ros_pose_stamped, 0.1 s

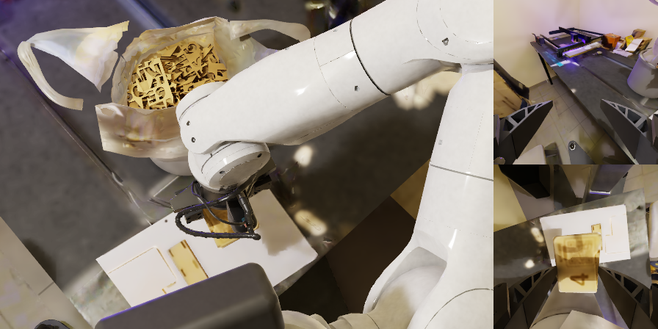R 287 -95 174, -1 0 -100, -9 100 1, 66. L 361 315 213, 80 -19 -57, -24 -97 -2, 90. Camera 0 -6 1106, 33 -14 -93, -35 -94 2
right_pose: {position: {x: 0.2867, y: -0.0952, z: 0.1738}, orientation: {x: 0.043, y: -0.999, z: -0.002, w: 0.003}}
right_gripper: {position: 0.0658}
left_pose: {position: {x: 0.3614, y: 0.3150, z: 0.2132}, orientation: {x: 0.880, y: -0.113, z: 0.459, w: 0.047}}
left_gripper: {position: 0.0898}

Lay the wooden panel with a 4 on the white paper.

right_pose: {position: {x: 0.2840, y: -0.0956, z: 0.1429}, orientation: {x: 0.060, y: -0.998, z: -0.002, w: -0.001}}
right_gripper: {position: 0.0529}
